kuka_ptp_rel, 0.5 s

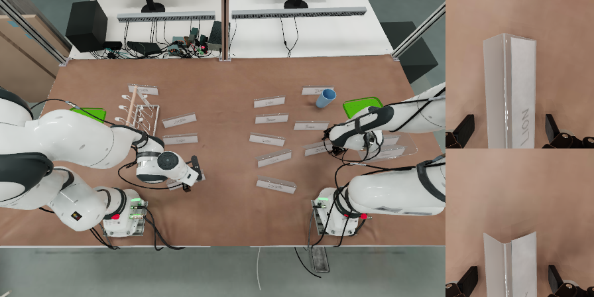R joints -10 6 2 -169 6 175 64, 306 -572 0, -1 0 -100, -98 -21 1, 88. L joints -39 6 -24 -167 23 171 -12, 120 224 8, 0 1 -100, -96 -29 0, 89. Camera -53 22 936, 35 1 -94, -1 -100 -1

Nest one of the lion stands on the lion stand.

R: PTP_REL {A1 0.82, A2 -2.52, A3 -0.77, A4 -0.54, A5 -0.76, A6 -1.94, A7 0.83}
R: GRIP(88.8)
L: PTP_REL {A1 0.05, A2 0.03, A3 0.01, A4 0.04, A5 -0.04, A6 0.06, A7 0.03}
